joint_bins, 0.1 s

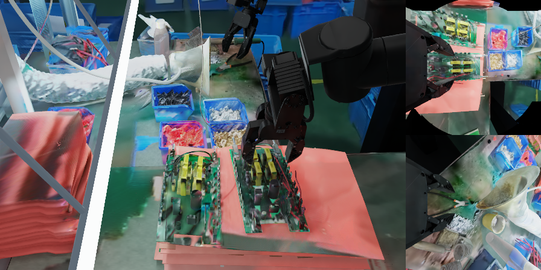R joints 6 -62 15 -121 -38 52 18, 381 -268 48, 34 36 -87, 72 -69 0, 68. L joints -78 105 -89 -111 15 7 -71, 294 477 209, 2 -26 -97, -99 -11 1, 75. Camera 389 1112 800, 6 -76 -64, -100 -7 0

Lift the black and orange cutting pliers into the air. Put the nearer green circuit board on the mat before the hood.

125 131 133 133 133 125 130 158 129 127 125 128 128 130 133 179
